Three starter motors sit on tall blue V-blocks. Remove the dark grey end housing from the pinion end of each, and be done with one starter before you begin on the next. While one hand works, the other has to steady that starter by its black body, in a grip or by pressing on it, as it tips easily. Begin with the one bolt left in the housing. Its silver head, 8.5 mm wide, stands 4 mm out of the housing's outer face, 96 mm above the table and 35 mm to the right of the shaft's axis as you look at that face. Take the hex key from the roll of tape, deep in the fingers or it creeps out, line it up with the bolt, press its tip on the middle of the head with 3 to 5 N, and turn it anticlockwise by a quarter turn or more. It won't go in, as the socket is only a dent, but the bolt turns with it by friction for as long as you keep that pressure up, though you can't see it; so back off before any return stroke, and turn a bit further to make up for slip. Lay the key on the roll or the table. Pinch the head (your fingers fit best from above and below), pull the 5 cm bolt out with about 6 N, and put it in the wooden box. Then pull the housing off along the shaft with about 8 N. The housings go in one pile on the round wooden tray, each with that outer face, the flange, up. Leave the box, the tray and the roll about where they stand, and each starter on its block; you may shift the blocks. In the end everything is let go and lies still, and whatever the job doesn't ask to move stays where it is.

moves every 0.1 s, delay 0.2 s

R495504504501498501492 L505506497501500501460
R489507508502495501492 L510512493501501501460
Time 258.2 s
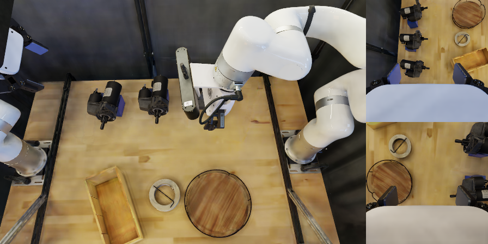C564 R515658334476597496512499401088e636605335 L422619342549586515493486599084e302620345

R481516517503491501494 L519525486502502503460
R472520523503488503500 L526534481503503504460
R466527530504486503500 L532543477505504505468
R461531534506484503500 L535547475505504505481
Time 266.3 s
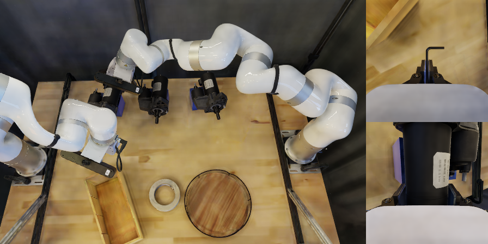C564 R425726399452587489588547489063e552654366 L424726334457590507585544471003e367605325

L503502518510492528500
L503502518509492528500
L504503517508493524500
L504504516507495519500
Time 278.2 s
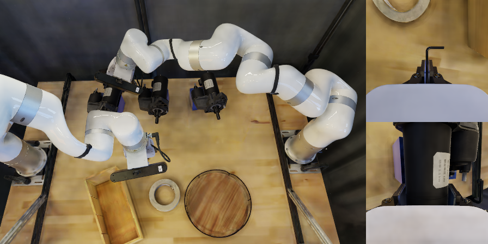C564 R425726399452587489588547489063e552654366 L469729320502600500597498523003e378608321

L536502480500494501498
L524502485500498500498
L511501493
L503501496
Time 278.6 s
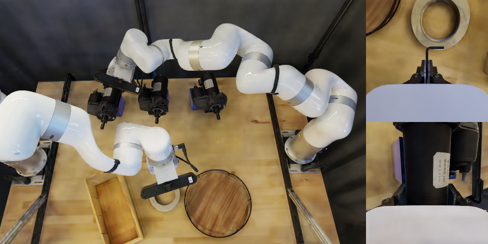C564 R425726399452587489588547489063e552654366 L484730312500600500595500531003e390614317

L500501498
hold
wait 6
L499501492
L497503485
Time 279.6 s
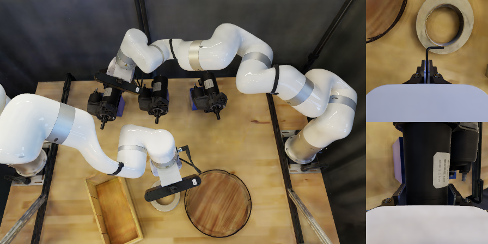C564 R425726399452587489588547489063e552654366 L485730311500600500595500531003e392616316

L495506474
L493508467
L493511467
L494513471
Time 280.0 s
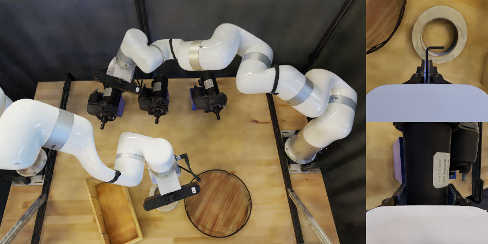C564 R425726399452587489588547489063e552654366 L484732301501600500595500532003e392616314

L495516482
L496517489
L498519497
L498520499
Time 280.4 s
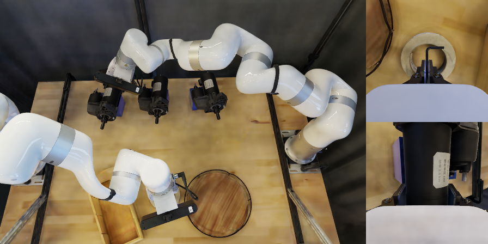C564 R425726399452587489588547489063e552654366 L482739292501600500595499531003e394619310

L498519500
L498517501
L499510501500499501514
L499503501500499501513
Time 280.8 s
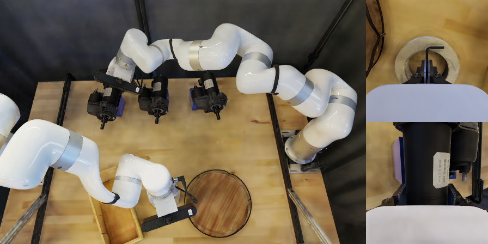C564 R425726399452587489588547489063e552654366 L482745291501600500595499531003e396621309

L501500501500500500510
hold
hold
hold
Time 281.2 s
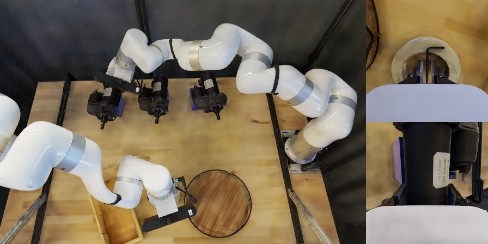C564 R425726399452587489588547489063e552654366 L482746291500600500595500532014e397621309

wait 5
L500491500
L500483500
L495478508500501501500
L487479516500503503500
L476484531500505506500
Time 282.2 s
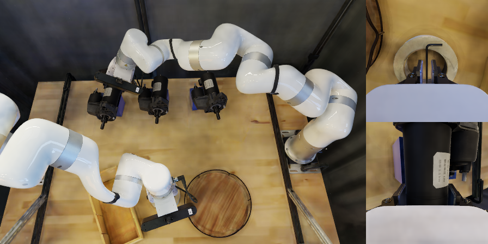C564 R425726399452587489588547489063e552654366 L481741292498600500595502530014e394619311

L467488540499507508500
L463490545499507508500
L461489545499507508500
L460489546499507509500
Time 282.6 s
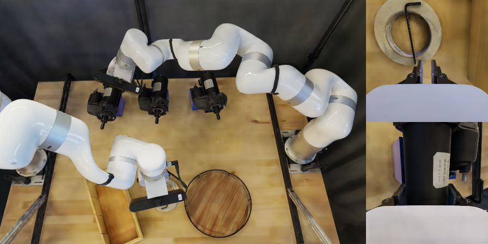C564 R425726399452587489588547489063e552654366 L468736308487599500597512519014e388613317

L461489547499507509500
L461489547499507509500
L461490547499507509500
L462490546499507509500
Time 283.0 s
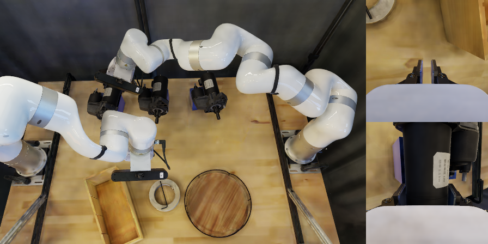C564 R425726399452587489588547489063e552654366 L451731328473596501596527506014e380608323

L461490546499507509500
L466491541500506508500
L470492536500505507500
L479494525499503505500
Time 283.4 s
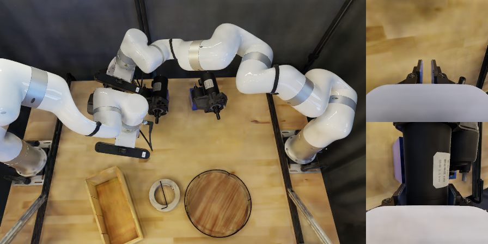C564 R425726399452587489588547489063e552654366 L434727347461592504592540495014e375606327

L485496517499501503500
L493499508
L497500502
hold
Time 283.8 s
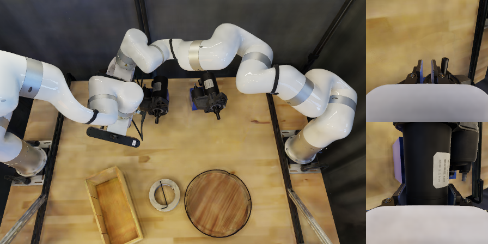C564 R425726399452587489588547489063e552654366 L428726355456590504589544491014e373605329

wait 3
L501500507
L502501514501501500500
L502501515
L502500512
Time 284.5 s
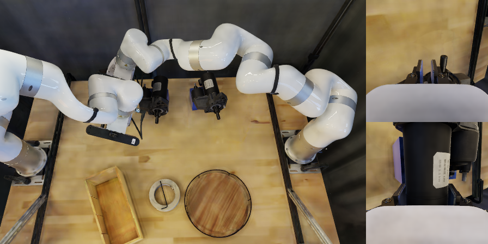C564 R425726399452587489588547489063e552654366 L428726358456590505589544490014e373605329

L502500508
L501500503
L500500503500500500485
L500500503500500500485
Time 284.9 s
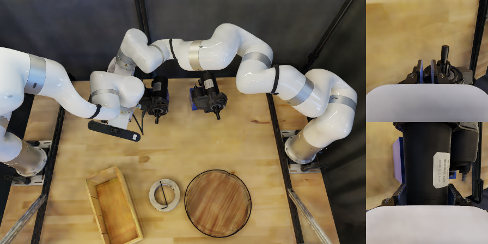C564 R425726399452587489588547489063e552654366 L429726360456590505589544490015e375606330

L500500502500499499492
L500500502500499499493
L500500503501500500493
L500500503501500500493
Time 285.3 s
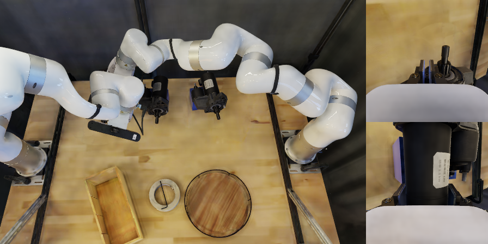C564 R425726399452587489588547489063e552654366 L429726360456590505589544490007e374606330

L500499502
L500499502
L500500503
L500500503
L500500502
L500499502
L500499503
L500500503
L500500502
L500500502
L500500503
L500499503
L500499502
L499500494
L498500486
L496500476
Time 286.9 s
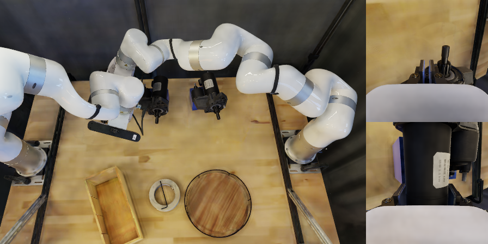C564 R425726399452587489588547488063e552654366 L429726360457590506589544491007e374606329

R501500502 L496500470
R501500503 L499498468499501501493
R501500503 L503496467498502501494
R501500502 L516489463497506501493
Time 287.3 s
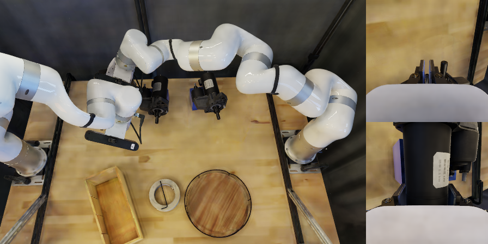C564 R424726399452587489588547489063e552654366 L427726348456590505589545491007e372605328

L527483460497508502494
L532482458496510503493
L530483458495512504493
L520485458494516504493
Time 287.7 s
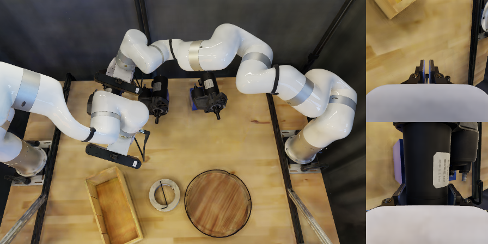C564 R424726399452587489588547489063e552654366 L437718330452588505585548477007e376607324

L510488457494520505493
L497491457493524506493
L488493457492528507493
L480495459492530508493
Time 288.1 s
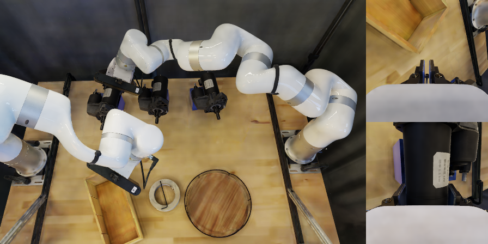C564 R424726399452587489588547489063e552654366 L439714315448585511571550451007e381609320

L476497460491531509493
L476498466493527508493
L479498470494523506494
L484498479495517505493
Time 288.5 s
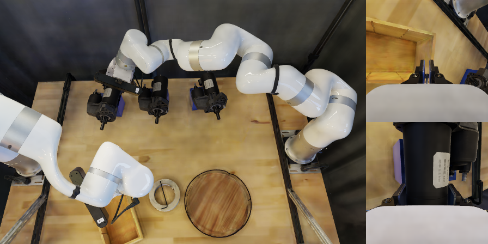C564 R424726399452587489588547489063e552654366 L430712299446580525535549420007e380609316

L490499486497511503493
L496500494499505501493
L498500498
hold
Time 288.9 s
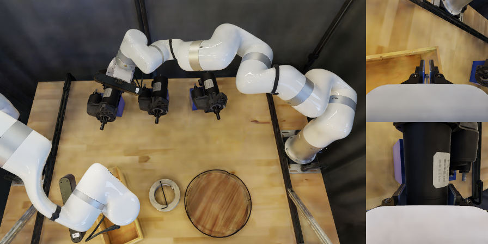C564 R424726399452587489588547489063e552654366 L426712292447579531518546413007e379609314

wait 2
L500508500
L500517500
L499531501
L499541501
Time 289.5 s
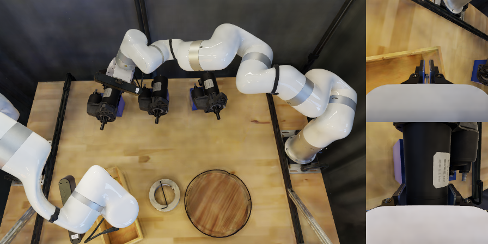C564 R424726399452587489588547489063e552654366 L426715292448579531518546413007e381610313

L496545502
L496545502
L497534502
L497524502
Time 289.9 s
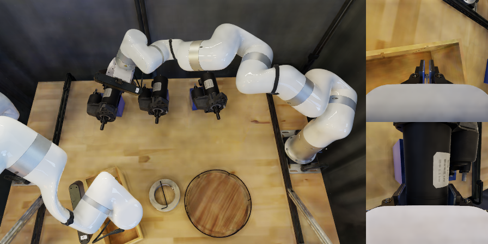C564 R424726399452587489588547489063e552654366 L426734292448579531518546413007e387614311

L499512501500499501514
L498504501500499501513
L500501500500500500510
hold
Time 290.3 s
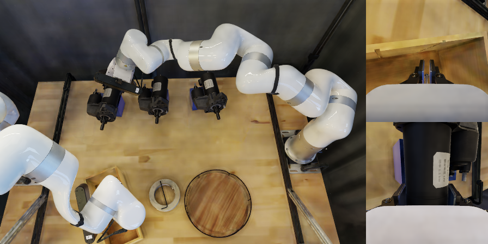C564 R424726399452587489588547489063e552654366 L425739293447579531518546413017e391616310

hold
hold
hold
hold
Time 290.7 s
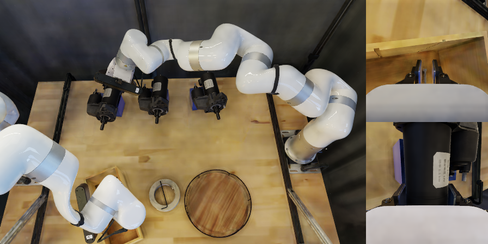C564 R424726399452587489588547489063e552654366 L425739293447579531518546413018e390616310

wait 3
L500491500
L500483500
L502467499
L502455499
L504453502500499497540
L504456506501497496540
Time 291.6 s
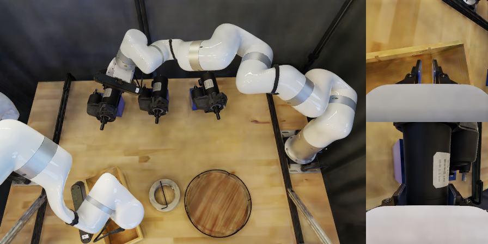C564 R424726399452587489588547489063e552654366 L425726293446578531517547413018e385612312

L504466520505493491540
L504476534509489486525
L501479548512486484514
L501480555513484481505
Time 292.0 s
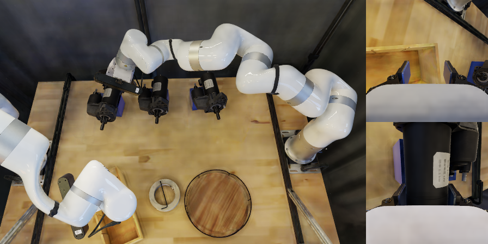C564 R424726399452587489588547489063e552654366 L426712301453582533532550420069e373606317

L500482559514482480500
L499485560514482480500
L499490561513482480500
L498494561514482480500
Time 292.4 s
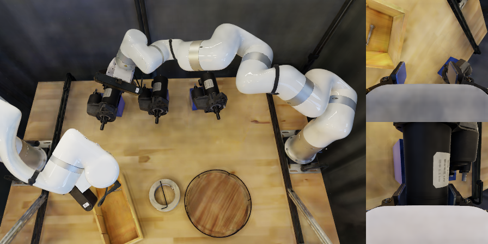C564 R424726399452587489588547489063e552654366 L428705325469586541565551444073e358602323

L497498559514483482500
L497501557512484483500
L498502548510487485500
L497503539508489489500
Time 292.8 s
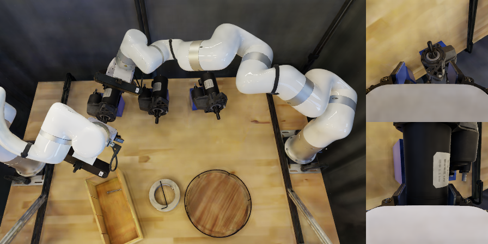C564 R424726399452587489588547489063e552654366 L429704351482583553590536474073e347601327

L497502526506492493500
L497502518504494495500
L499501508502498497500
L498500503
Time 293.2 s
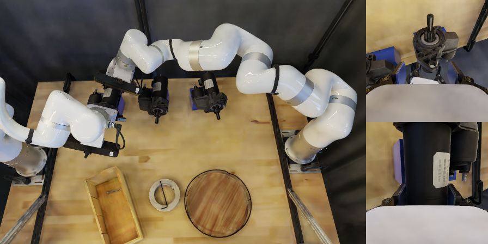C564 R424726399452587489588547489063e552654366 L428705363486579559596525489073e344601327

hold
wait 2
L499505504
L499510507
L496515511
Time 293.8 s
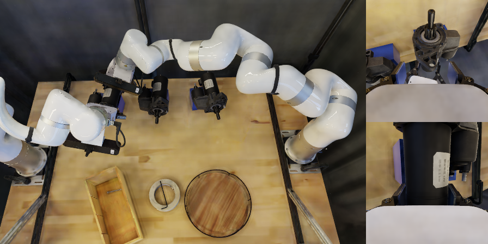C564 R424726399452587489588547489063e552654366 L428705364487579560596524489073e344601327

L495518513
L495516512
L495513510
L497507505499499501460
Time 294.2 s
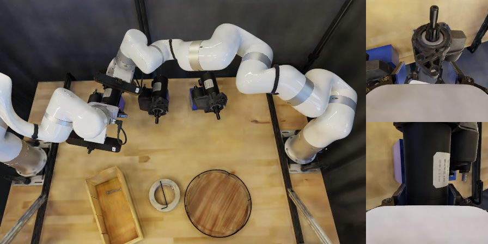C564 R424726399452587489588547489063e552654366 L427712369487579560596524489073e347601327

L498503502499499501460
L500500501500500500460
L500500500500500500460
L500500500500500500460
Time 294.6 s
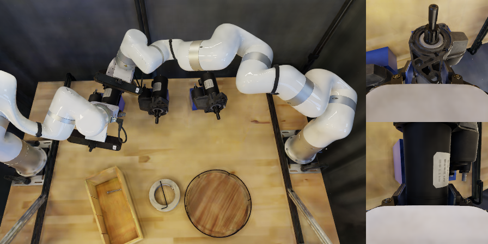C564 R424726399452587489588547489063e552654366 L426714370486580559596525489051e348601328

L500500501500500500460
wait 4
L499500492
L498500484
L497500475
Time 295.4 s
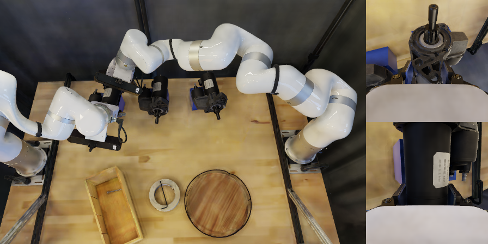C564 R424726398452587489588547489063e552654366 L426714369486580559596525490051e348601327

R501500503 L497500472
R500500502 L498499465
L497499458
L499499460
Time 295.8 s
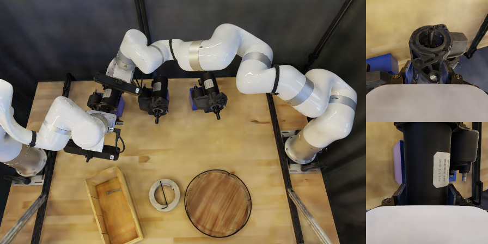C564 R424726398452587489588547489063e552654366 L424714357485580559596525491051e347601327

L500499465
L511497475495498497490
L522495483490496496490
L536491487484492494490
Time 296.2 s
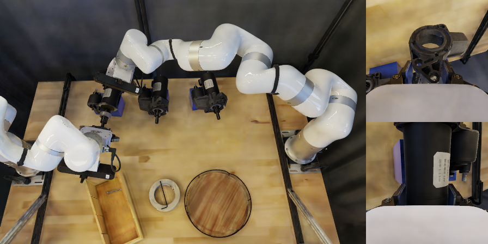C564 R424726398452587489588547489063e552654366 L425714342486582556597524490051e348601326

L545490485480489492490
L555486483476487490490
L560485481474486489490
L563485483474485489490
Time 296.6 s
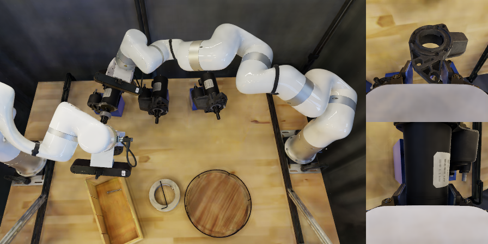C564 R424726399452587489588547489063e552654366 L442710334489596526599512499051e354601326

L563486482473486489490
L562489482474486489490
L562491482475486490490
L561496479476487491490
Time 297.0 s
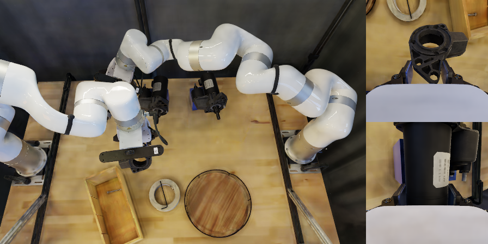C564 R424726399452587489588547489063e552654366 L469703325505598484598498519051e367604327

L560499478477488491490
L555506476479490492490
L552511476481491493490
L546517474484493495490
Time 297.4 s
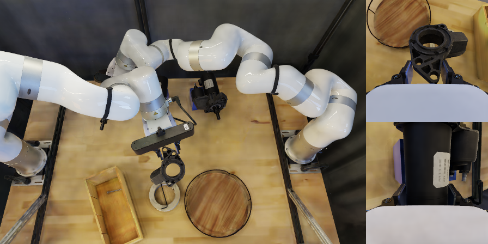C564 R424726399452587489588547489063e552654366 L497702315527582450591495541051e383610328

L543522474486494496490
L542529470487495496490
L541536469489495496490
L537536469490496497490
